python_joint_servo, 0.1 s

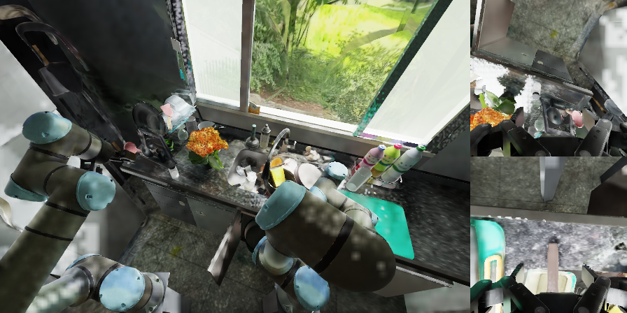R joints 48 -95 137 -131 -88 -26, 355 -433 61, 1 5 -100, 28 96 5, 88. L joints 73 -126 113 -103 -83 -16, 372 364 400, 43 0 -90, -2 100 0, 88. Camera -92 -57 959, 66 0 -75, 0 -100 0
right.servo_j([0.830, -1.653, 2.385, -2.290, -1.535, -0.447])
right.gripper.move(0.088)
left.servo_j([1.271, -2.192, 1.969, -1.789, -1.446, -0.277])
left.gripper.move(0.088)

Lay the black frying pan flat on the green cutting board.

right.servo_j([0.835, -1.626, 2.403, -2.335, -1.535, -0.442])
right.gripper.move(0.060)
